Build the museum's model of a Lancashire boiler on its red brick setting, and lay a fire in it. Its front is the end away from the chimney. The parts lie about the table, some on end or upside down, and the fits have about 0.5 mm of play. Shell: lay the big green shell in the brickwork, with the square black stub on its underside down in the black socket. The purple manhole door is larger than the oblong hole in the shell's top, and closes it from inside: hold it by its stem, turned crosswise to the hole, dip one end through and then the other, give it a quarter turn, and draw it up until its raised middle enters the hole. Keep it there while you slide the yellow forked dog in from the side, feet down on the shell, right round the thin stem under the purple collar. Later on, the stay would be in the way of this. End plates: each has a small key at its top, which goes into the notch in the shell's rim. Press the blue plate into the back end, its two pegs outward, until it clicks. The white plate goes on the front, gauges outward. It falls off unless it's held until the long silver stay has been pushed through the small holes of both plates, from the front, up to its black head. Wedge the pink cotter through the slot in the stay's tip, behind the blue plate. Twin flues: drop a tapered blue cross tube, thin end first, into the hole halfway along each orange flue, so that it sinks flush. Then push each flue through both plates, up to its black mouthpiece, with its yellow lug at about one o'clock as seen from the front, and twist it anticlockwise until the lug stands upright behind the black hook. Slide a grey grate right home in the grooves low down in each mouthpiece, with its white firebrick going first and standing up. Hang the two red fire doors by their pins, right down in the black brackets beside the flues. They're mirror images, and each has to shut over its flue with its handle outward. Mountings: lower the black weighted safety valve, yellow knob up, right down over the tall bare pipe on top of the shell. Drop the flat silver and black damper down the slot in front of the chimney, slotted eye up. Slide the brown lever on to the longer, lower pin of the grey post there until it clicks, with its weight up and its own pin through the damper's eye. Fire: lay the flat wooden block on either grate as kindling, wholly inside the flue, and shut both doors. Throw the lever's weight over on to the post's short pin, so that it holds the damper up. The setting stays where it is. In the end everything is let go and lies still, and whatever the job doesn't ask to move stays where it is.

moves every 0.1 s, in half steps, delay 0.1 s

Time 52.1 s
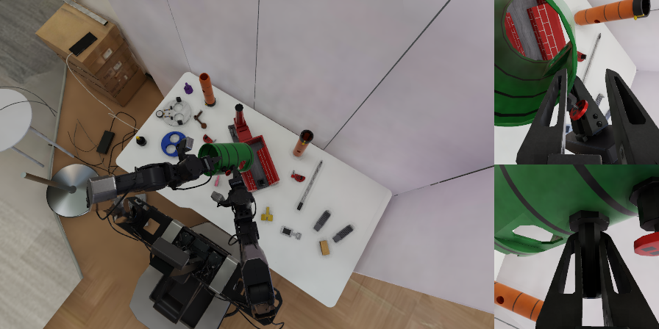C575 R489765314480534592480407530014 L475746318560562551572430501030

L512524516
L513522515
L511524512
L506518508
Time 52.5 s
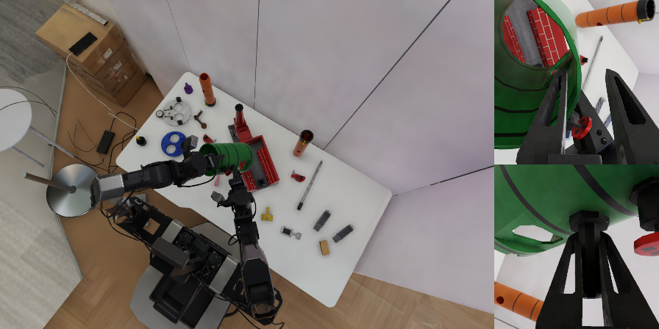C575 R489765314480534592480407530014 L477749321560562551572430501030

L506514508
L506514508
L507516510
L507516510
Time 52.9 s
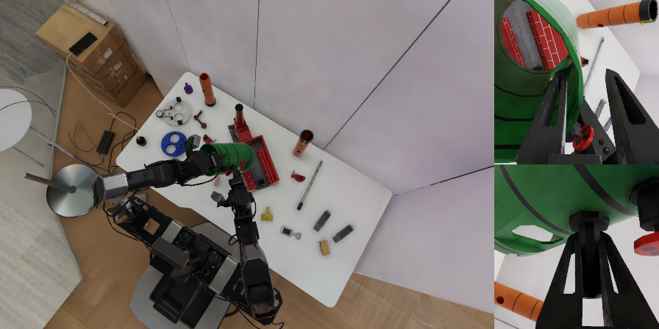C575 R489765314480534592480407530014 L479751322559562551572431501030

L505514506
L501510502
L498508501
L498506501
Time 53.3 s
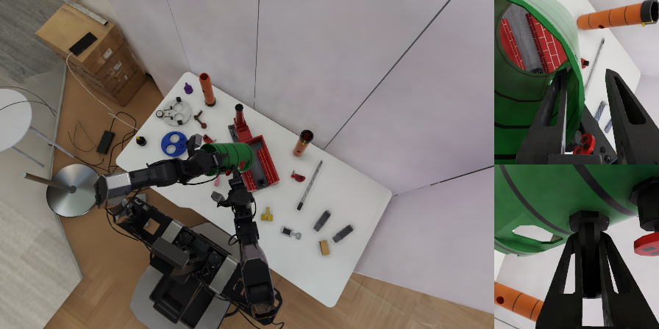C575 R489765314480534592480407530014 L480752323559562551572431501030

L498506501
L498506501
L498506501
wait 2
L500500500500500500470
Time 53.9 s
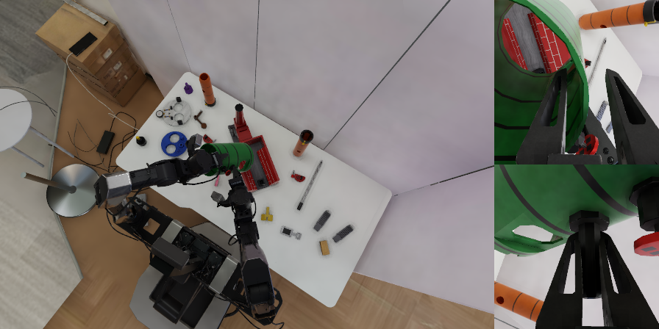C575 R489765314480534592480407530014 L480753323559563551573431501030

L500500500500500500470
L500500500500500500484
hold
hold
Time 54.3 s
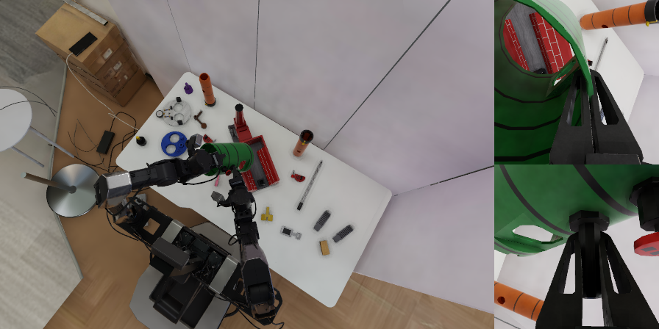C575 R489765314480534592481407531014 L479753323559563551573432501005

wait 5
R500500500500500500514
R500500500500500500514
R500500500500500500512
R502506499
R500506497
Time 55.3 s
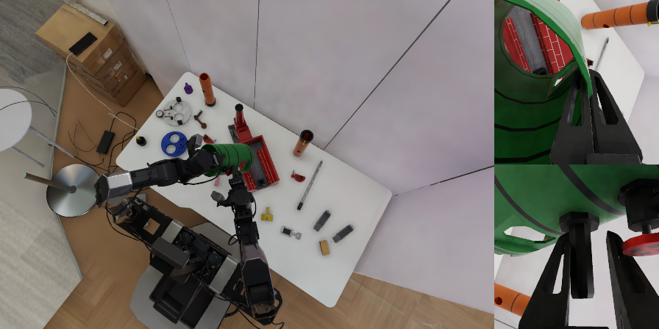C575 R489764314480533592481406529027 L479754323558564550573432502004

R500506497
R502506499
R502504499
R500504500
R500504500
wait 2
R502500499
R500496497
R504490485
R507486472
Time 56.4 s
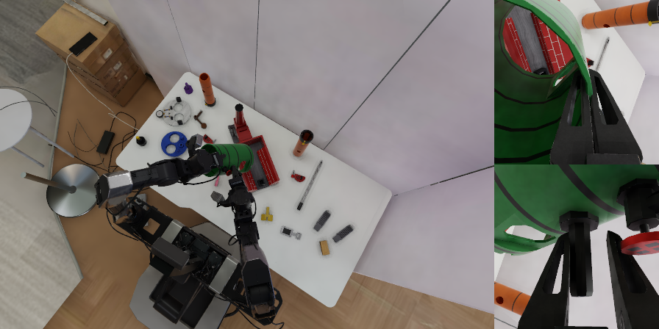C575 R489764313480534592481407530027 L480754323558564550573432502004

R511484464
R511486464
R512488466
R512492466
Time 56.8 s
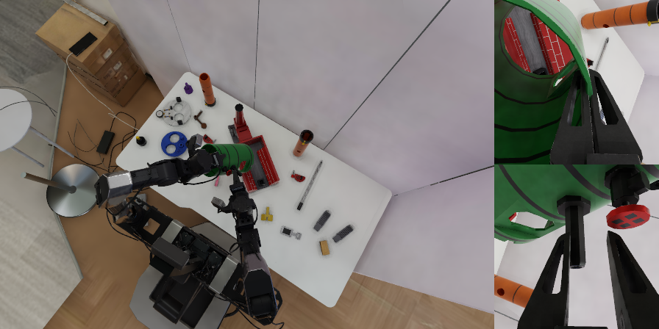C575 R490760308480533592481406529027 L480754323558564550573432502004

R511498464
R513500463
R512500466
R512502469
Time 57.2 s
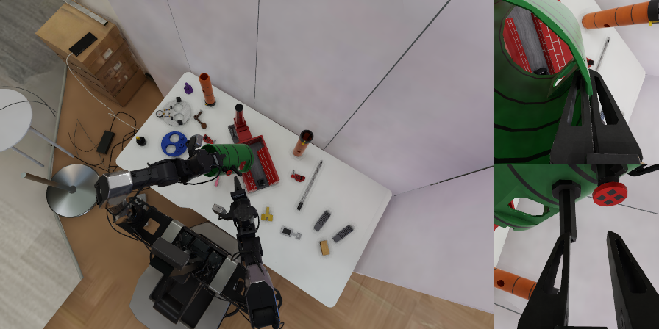C575 R491757301479531593481406528027 L480754323558564550573432502004

R510510480
R507518490494502499500
R505518496494502499500
R504516499
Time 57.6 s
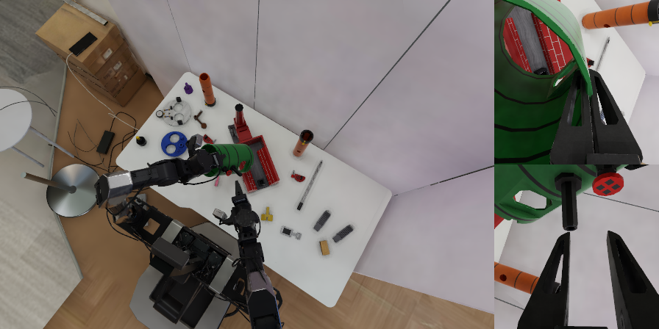C575 R492756298479531593481406528027 L480754323558564550573432502004

R504514499
R504514499
R504514499
R504514499
R504512499
R503508500
hold
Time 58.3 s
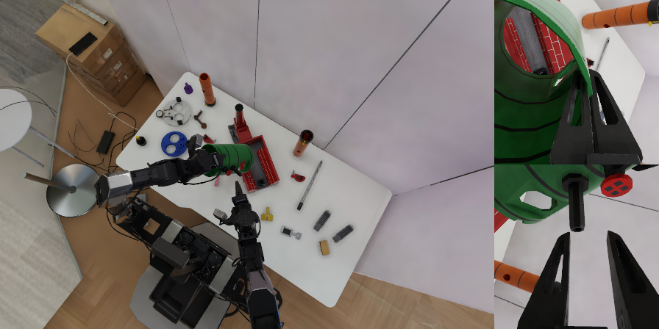C575 R492758298480533592481406529027 L480754323558564550573432502004

hold
hold
hold
R500486497501498504513 L499490506499504496496
R499474496501496512513 L500482510497510492496
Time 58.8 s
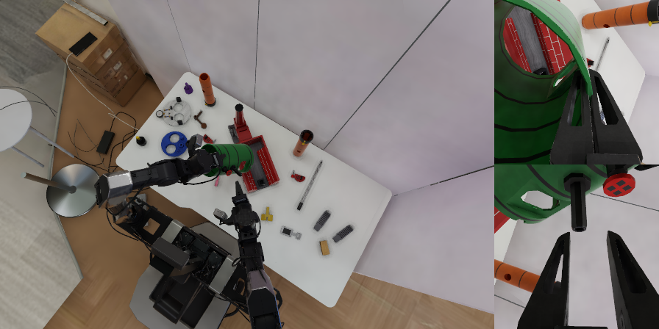C575 R493758298480534592481407530030 L480754323559564550573432501004

R492454509501488532508 L497470520493516488496
R485436523501482549500 L494462529491520484496
R491426534500476554500 L494448532492522479496
R495426534499474556500 L492438533494524475496
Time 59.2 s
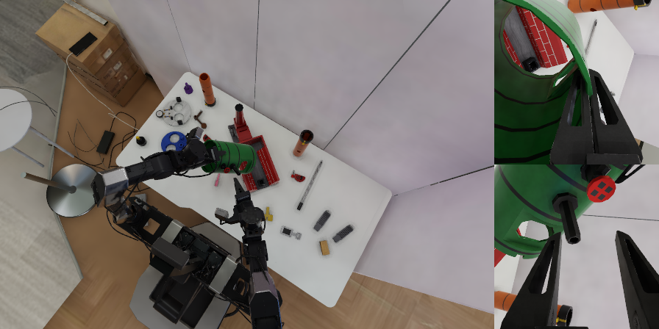C575 R490750299462527588501405530039 L480750326569562538568427496004

R503424530495470554500 L490430527497526472496
R506422525494468552500 L487426522499524468496
R514426519490466547500 L484422512501522467496
R515434514488462541500 L481422504502524466496
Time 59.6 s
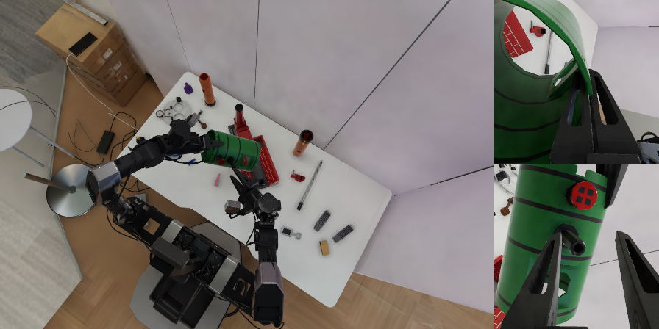C575 R489736303434513574529413541039 L479737330585548521551415488004

R512452513493474528500 L478426494503524468496
R505470514496484515500 L476432491503522470496
R494480505499490506500 L480450490503516478496
R492484503 L485466493504512485496
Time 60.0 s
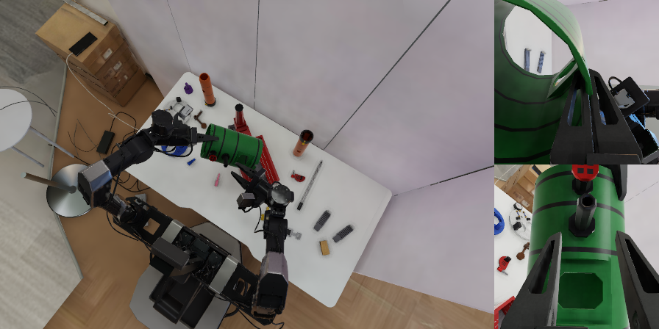C575 R490729305421504562536422552039 L475724328595529508530407479004

R494490499 L493488498500506493496
R496492498
R496494498
R496494498
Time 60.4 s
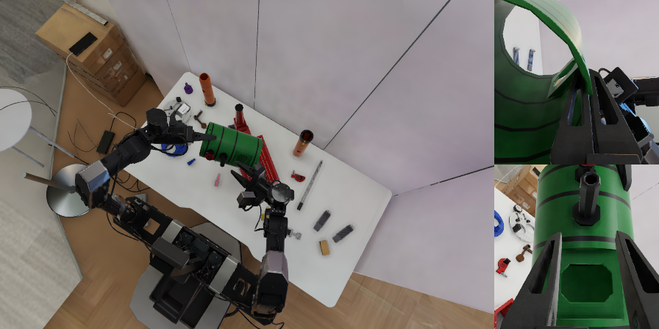C575 R490728306421504561536422552039 L474721328597524505525406477004

R496494498
R496496498
hold
hold
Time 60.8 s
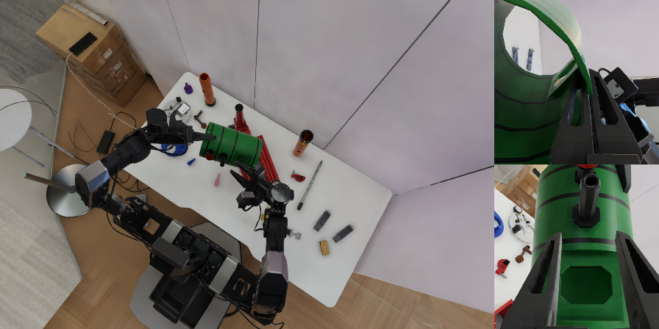C575 R490727306421504561536422552039 L474721328597524504524406478004

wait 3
R484500512497498502500
R471500521494496505500
R474502519495496504500
R479508518
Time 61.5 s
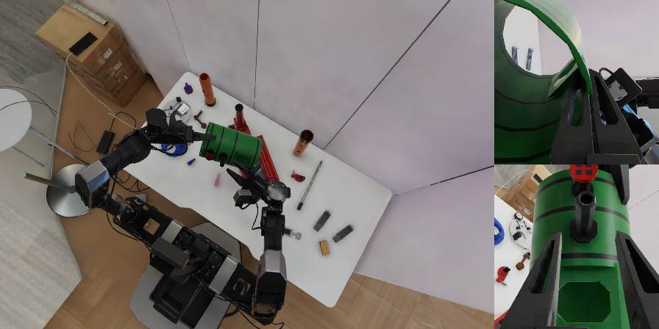C575 R486726307419503559536423553039 L474721328597524504524406478004

R480506517
R477504517
R482504516
R488504511
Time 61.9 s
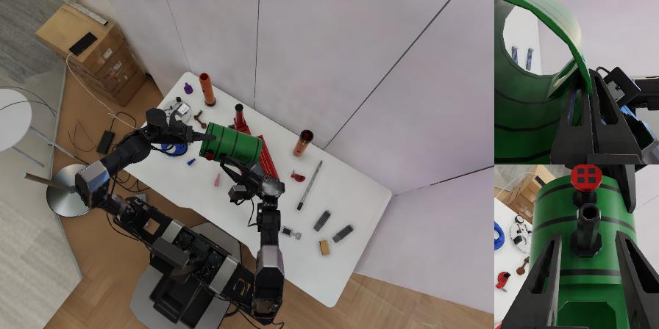C575 R482726310419503559536424554039 L474721328597524504524406478004

R490504510
R490504510
R487504512
R487506512
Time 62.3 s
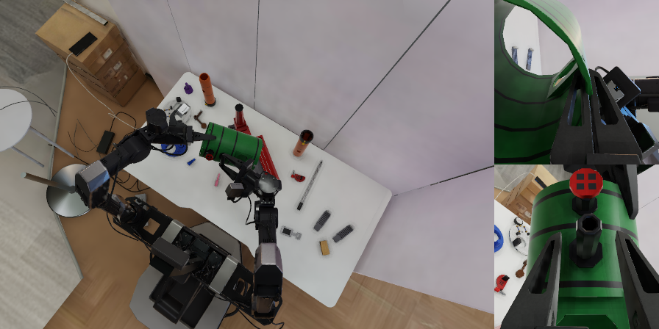C575 R480726312419503559536424554039 L474721328597524504524406478004

R492506509
R498504504
R501502502
hold
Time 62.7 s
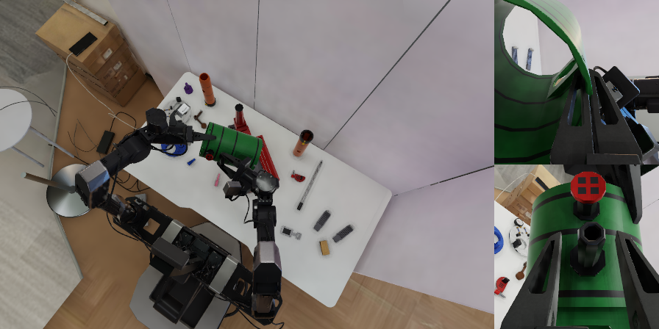C575 R479727313419503559536424554039 L474721328597524504524406478004

R501504502
R501504502
hold
R501502502499502498460
R501502502499500498460
R500500500500500500474
R500498500501500502487
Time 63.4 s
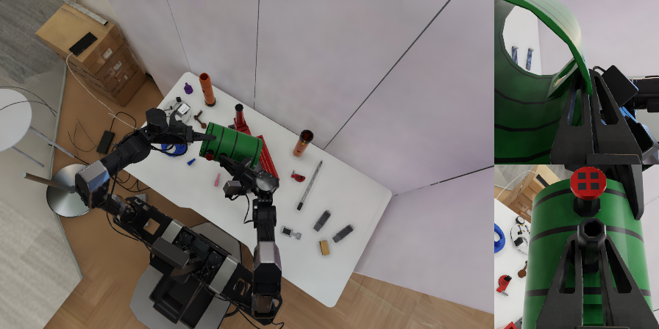C575 R479727313420504559537425555014 L474721328597524504524406478004

R500500500500500500487
R500498500500500500487
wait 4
L500500500500502500514
L500500500500500500514
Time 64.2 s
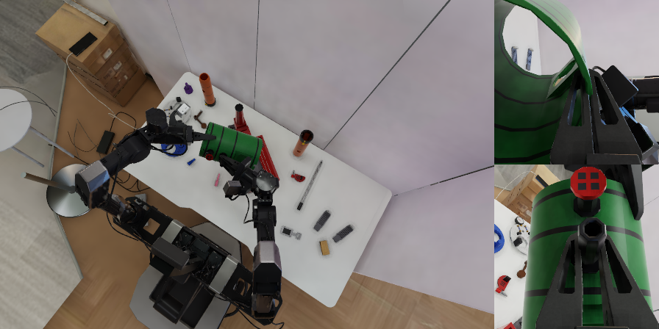C575 R479727313420504559537425555014 L474721328597524504524405478005

L500500500500500500511
hold
hold
hold
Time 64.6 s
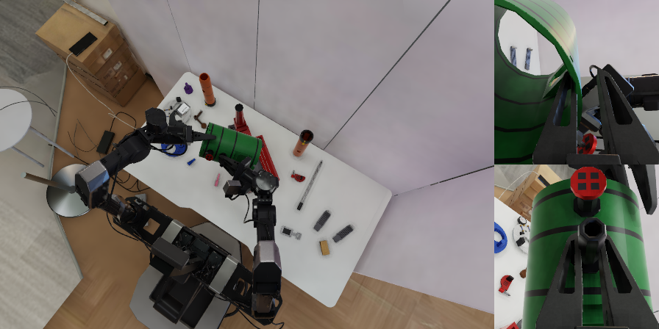C575 R479728313419505559536425556014 L474721328597523504523405478017

L486498505
L474492512
L463488517
L463486520
L463486520
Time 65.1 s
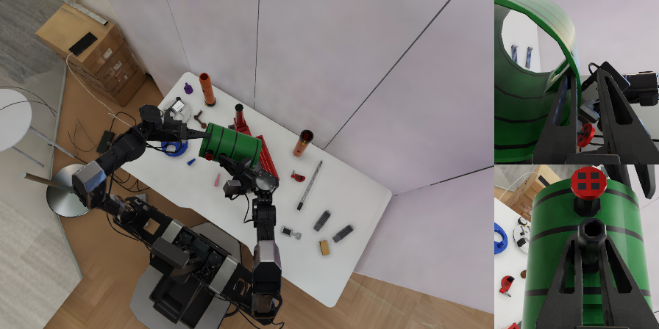C575 R478728313419504559537426556014 L469719329597523503523405478018

L464488519
L464492519
R500492497 L465498521
R500492497 L479504515
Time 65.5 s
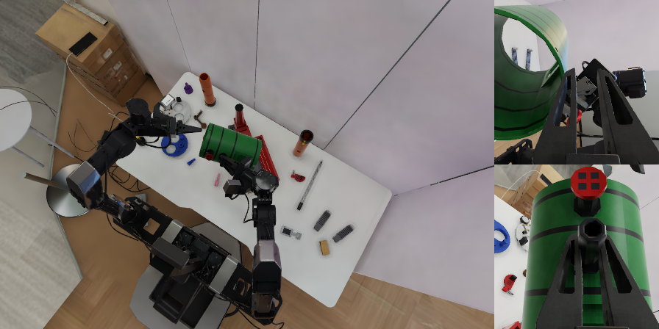C575 R479729313419505559537426557014 L462715332598522504522405476018

R499492498 L493508510
R499494498 L501514502
L501514502
L501514502
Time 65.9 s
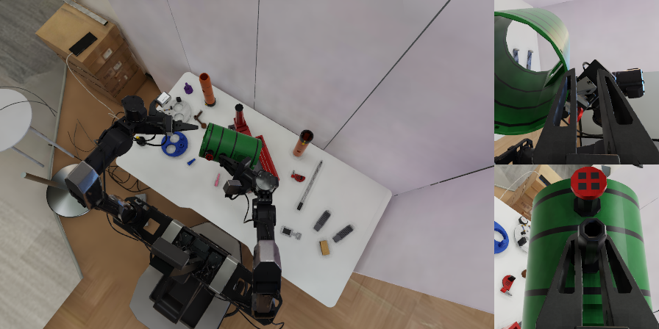C575 R478728313419505559537426556014 L461714334598522505522405476018

L501512502
L502510503
L501508502
L501506502
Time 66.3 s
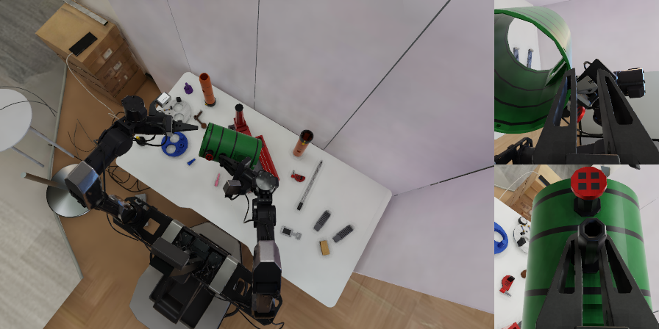C575 R478728313419505559537426556014 L460714333597522504523405477018

L501504502
hold
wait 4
R507510510494504502490 L486500501504498502500
R513518518488508504490 L471502501508494504500
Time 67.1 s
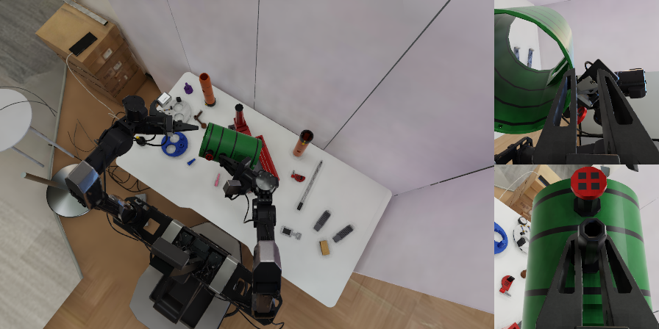C575 R479728313420504559537426556014 L460715334597523504523406476018

R523538531476516508490 L447518499518486514500
R531556539467522512490 L428532493527478523500
R536568545462526513490 L416548487530474530500
R538574544461526514490 L414560484532476533500
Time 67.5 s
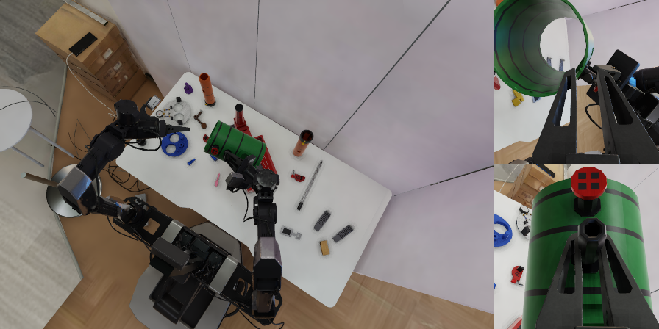C575 R483734319427509568549438561014 L450721334593533518538414467018

R540576540459526515490 L415570479529480536500
R540574538461528514490 L415574476527482537500
R542572534463528515490 L414576471524484539500
R543572531465528513490 L413576470522486541500
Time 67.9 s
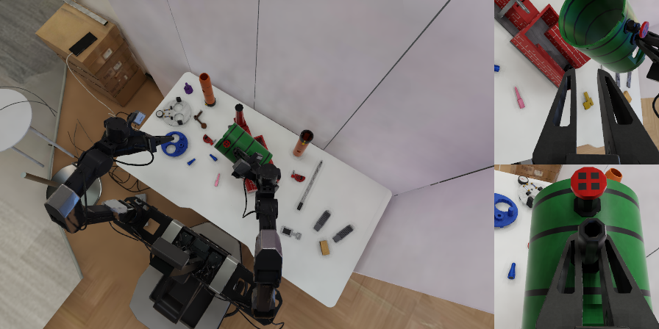C575 R491747327440521577566460563014 L434735332578550539563436456018

R545576527465530513490 L415576469521488542500
R545580524465530513490 L413576467519490543500
R543584518466530515490 L414576464516494543500
R545588517466530515490 L413576463515494544500
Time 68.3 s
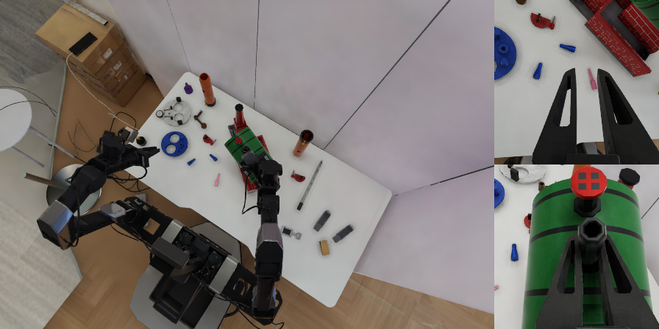C575 R499760332454533582582480554014 L417750326557564552581465453018

R543592511468530514490 L417572462512494543500
R543594508468530511490 L422568461510498540500
R531580502476522508490 L443550470507500530500
R519566499483514507490 L457534479504498519500
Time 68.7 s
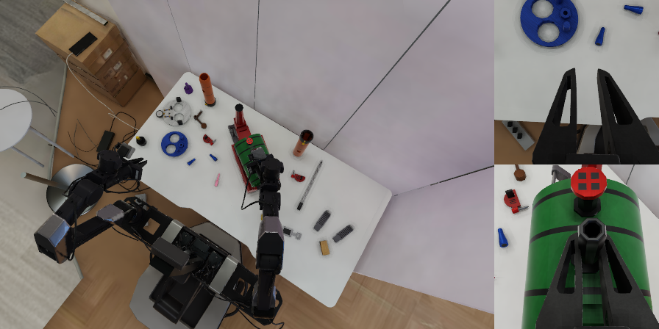C575 R508775335468546583592495538014 L402764320536573558588494453018

R509548496489506506490 L479516488503500510500
R505540496494504502490 L488506494504498505500
R503530498 L496502498
R502526496
